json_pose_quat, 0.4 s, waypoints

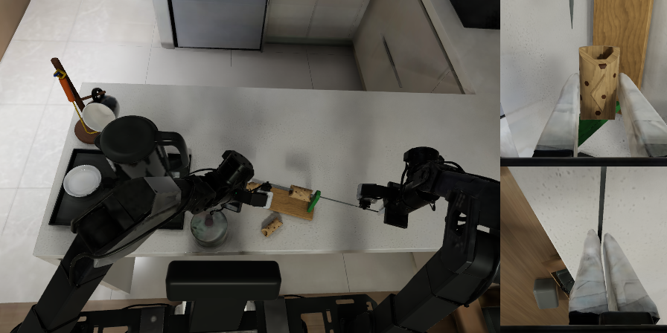R 288 -428 110, 13 -3 -99, 96 -26 14, 3. L 359 -69 100, 44 -47 -76, -79 20 -58, 30. Camera -5 -3 871, 48 -9 -87, -2 -100 9
{"right": {"position": [0.288, -0.428, 0.110], "rotation": [0.053, 0.793, 0.605, 0.043], "gripper": 0.003}, "left": {"position": [0.359, -0.069, 0.100], "rotation": [0.051, -0.535, 0.772, -0.340], "gripper": 0.030}}

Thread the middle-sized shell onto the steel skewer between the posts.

{"right": {"rotation": [0.053, 0.793, 0.606, 0.044], "gripper": 0.000}, "left": {"position": [0.374, -0.071, 0.102], "rotation": [0.061, -0.525, 0.772, -0.353], "gripper": 0.028}}
